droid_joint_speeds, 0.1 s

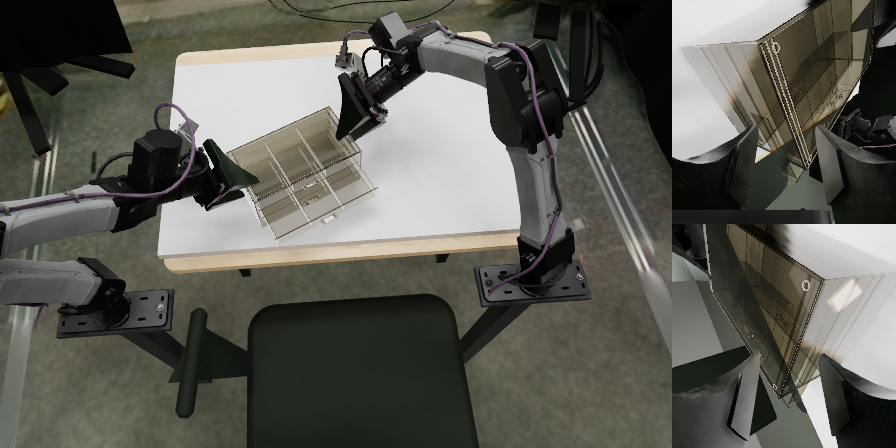R joints 30 124 95 -41 -55 7, 310 -63 104, -23 81 -54, 42 -41 -81, 56. L joints -40 67 23 11 11 -61, 208 144 96, 52 -67 -53, 0 -62 78, 55. Camera -303 -6 921, 45 -2 -89, -7 -100 -1

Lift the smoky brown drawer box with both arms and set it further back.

[0.07, -0.52, -0.70, 0.79, 0.16, 0.57, 0.37, 0.36, 0.15, 0.21, -0.03, 0.54, 0.40, 0.38]
